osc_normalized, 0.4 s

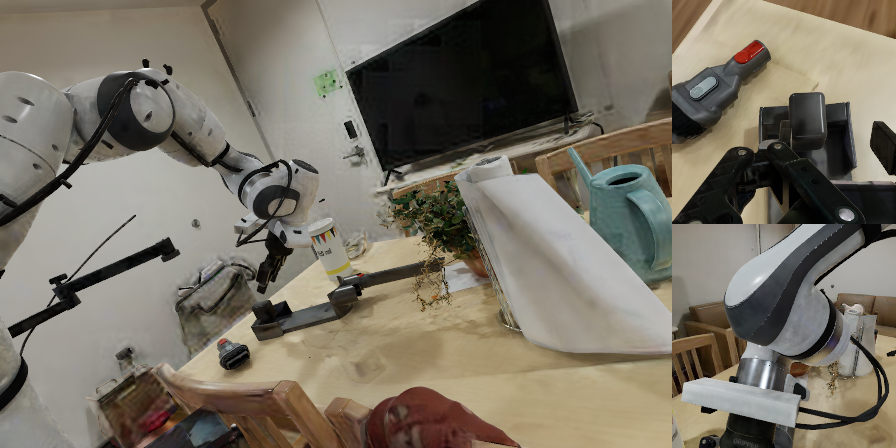R 482 503 122, -44 55 -71, 78 62 0, 62. Camera 163 -553 433, 47 86 -22, 76 -52 -39

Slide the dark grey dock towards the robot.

[-0.106, 0.066, -0.175, 0.002, 0.003, -0.035, -0.41]
